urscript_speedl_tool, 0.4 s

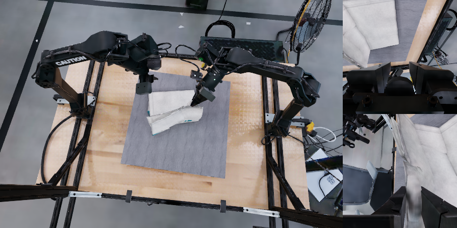R 95 773 306, -57 57 -59, 4 74 67, 12. L -49 708 396, 50 85 17, -1 -19 98, 31. Camera 1022, 1 95 32, 100 -1 0

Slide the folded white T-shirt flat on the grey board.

speedl(in_tool([0.022, 0.042, -0.029, 0.07, 0.00, 0.05]), a=5) # right
rq_move(255) # right
speedl(in_tool([0.000, 0.001, 0.000, 0.00, 0.00, 0.00]), a=5) # left
rq_move(152) # left
